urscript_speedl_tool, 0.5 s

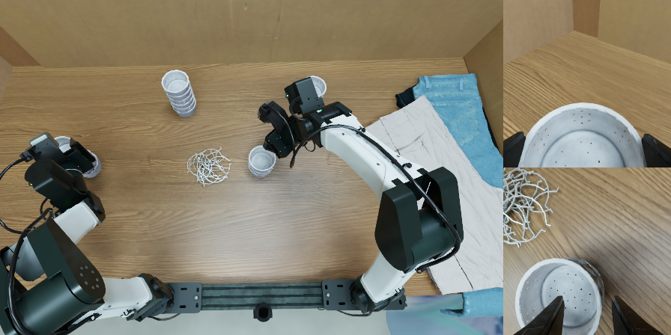R 57 685 314, -48 87 16, 63 21 74, 31. L -486 655 278, -57 31 76, 80 0 60, 74. Camera 801, 1 94 33, 100 -1 0

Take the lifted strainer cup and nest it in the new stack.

speedl(in_tool([0.071, -0.153, -0.107, -0.03, -0.09, 0.19]), a=5) # right
rq_move(165) # right
speedl(in_tool([-0.011, 0.125, -0.146, -0.62, -0.05, 0.22]), a=5) # left
rq_move(86) # left
